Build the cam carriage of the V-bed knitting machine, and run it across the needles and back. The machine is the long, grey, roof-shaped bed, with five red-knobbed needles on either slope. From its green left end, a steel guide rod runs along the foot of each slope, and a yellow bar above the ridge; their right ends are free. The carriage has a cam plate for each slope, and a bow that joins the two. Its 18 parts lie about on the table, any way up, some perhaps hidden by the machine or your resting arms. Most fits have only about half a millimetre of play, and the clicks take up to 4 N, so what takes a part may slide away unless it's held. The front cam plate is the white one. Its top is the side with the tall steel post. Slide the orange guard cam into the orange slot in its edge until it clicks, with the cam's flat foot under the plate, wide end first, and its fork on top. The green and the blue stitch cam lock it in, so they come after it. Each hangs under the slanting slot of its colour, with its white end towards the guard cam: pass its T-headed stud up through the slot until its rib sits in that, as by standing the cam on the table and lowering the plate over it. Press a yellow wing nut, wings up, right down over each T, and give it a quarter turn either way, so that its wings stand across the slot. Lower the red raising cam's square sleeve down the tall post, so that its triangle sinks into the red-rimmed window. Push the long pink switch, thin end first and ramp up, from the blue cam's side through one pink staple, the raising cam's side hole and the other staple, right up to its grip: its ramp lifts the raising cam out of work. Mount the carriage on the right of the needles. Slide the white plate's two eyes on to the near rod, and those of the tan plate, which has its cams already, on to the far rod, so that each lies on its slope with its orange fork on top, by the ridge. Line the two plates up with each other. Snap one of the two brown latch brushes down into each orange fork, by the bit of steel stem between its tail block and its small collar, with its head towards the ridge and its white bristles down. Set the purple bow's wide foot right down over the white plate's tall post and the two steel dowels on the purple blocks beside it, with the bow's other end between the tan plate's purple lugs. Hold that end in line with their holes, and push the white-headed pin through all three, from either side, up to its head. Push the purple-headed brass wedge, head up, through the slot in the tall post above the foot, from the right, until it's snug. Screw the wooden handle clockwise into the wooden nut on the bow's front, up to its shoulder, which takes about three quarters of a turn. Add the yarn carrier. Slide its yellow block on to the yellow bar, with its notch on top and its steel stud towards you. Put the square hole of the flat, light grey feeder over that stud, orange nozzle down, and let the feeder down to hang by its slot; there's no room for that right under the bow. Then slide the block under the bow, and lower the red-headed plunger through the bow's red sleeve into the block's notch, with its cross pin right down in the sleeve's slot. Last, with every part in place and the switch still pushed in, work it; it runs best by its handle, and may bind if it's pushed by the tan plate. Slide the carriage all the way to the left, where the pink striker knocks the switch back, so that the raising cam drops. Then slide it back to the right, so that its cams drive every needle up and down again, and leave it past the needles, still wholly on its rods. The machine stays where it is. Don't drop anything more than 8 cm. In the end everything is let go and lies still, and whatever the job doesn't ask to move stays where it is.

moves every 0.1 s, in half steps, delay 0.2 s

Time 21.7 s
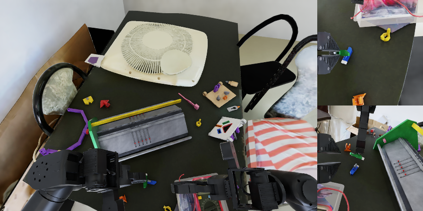C554 R509660280418557510556573540017e625638228 L482670290539590519409540496007e407631228

R494510471532478488500 L484516482510524530495
R494504481517488492500 L494510487508516517495
R494500481515488494500 L495508489506514515495e490480515
R496504483517486492500 L491510489506514517495e487474521
